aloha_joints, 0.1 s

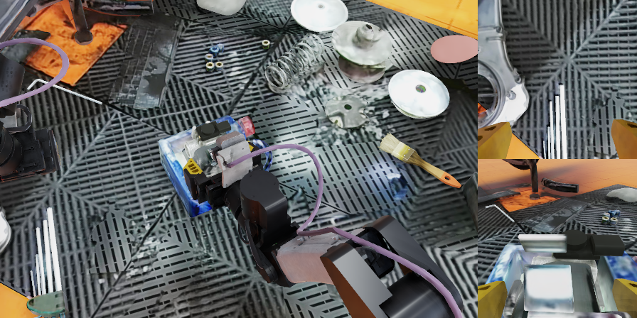R joints 31 125 61 53 5 0, 493 -28 97, 89 43 -18, 44 -90 1, 76. L joints -9 104 99 -64 -10 -22, 419 269 192, 38 11 -92, 26 -97 -1, 73. Camera 5 -12 854, 54 -7 -84, -4 -100 5
[-0.166, 1.820, 1.732, -1.112, -0.170, -0.392, 0.77, 0.546, 2.180, 1.069, 0.932, 0.096, 0.009, 0.80]

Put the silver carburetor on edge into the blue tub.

[-0.166, 1.820, 1.732, -1.112, -0.170, -0.392, 0.77, 0.542, 2.194, 1.039, 0.982, 0.082, 0.017, 0.39]
